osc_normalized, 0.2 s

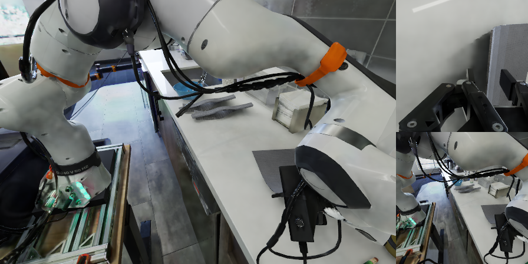R 597 -249 39, 13 65 -75, 15 73 67, 38. Camera 275 -537 475, 16 82 -55, 97 -22 -4

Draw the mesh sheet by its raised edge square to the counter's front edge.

[-0.001, 0.005, 0.004, 0.000, 0.000, 0.000, 1.00]
